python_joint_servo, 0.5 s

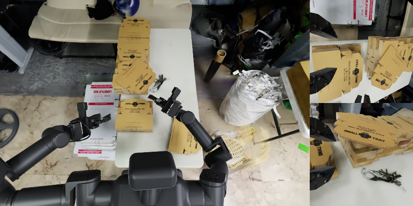R joints -32 -27 40 -94 -114 21 -44, 561 3 144, 55 54 -64, -18 -67 -72, 60. L joints -31 103 -48 -133 119 20 18, 404 294 226, 58 -32 -75, -12 -94 31, 71. Camera 60 -12 1241, 39 0 -92, 2 -100 1
right.servo_j([-0.561, -0.470, 0.692, -1.646, -1.995, 0.362, -0.776])
right.gripper.move(0.060)
left.servo_j([-0.541, 1.791, -0.843, -2.321, 2.076, 0.341, 0.318])
left.gripper.move(0.071)

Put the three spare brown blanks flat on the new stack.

right.servo_j([-0.436, -0.389, 0.621, -1.594, -1.882, 0.144, -0.511])
right.gripper.move(0.050)
left.servo_j([-0.521, 1.886, -0.808, -2.352, 2.121, 0.327, 0.261])
left.gripper.move(0.070)
